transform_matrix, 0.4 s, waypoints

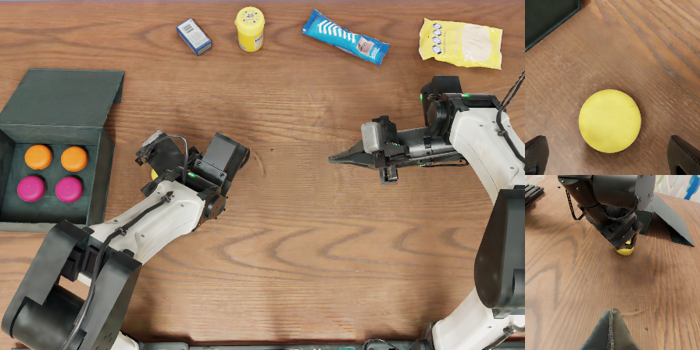R 312 -94 175, -3 95 -30, 98 9 19, 0. L 326 196 56, 48 47 -74, 69 -72 -2, 70. Camera 31 31 906, 33 -1 -94, -1 -100 1
right matrix: -0.205 0.978 -0.030 0.312 0.284 0.089 0.955 -0.094 0.936 0.187 -0.296 0.175; gripper: 0.000
left matrix: 0.543 0.689 0.480 0.326 0.502 -0.725 0.472 0.196 0.673 -0.015 -0.740 0.056; gripper: 0.070

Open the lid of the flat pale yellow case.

right matrix: -0.204 0.979 -0.031 0.312 0.284 0.089 0.955 -0.094 0.937 0.186 -0.296 0.175
left matrix: 0.538 0.691 0.483 0.342 0.501 -0.722 0.476 0.210 0.678 -0.014 -0.735 0.013
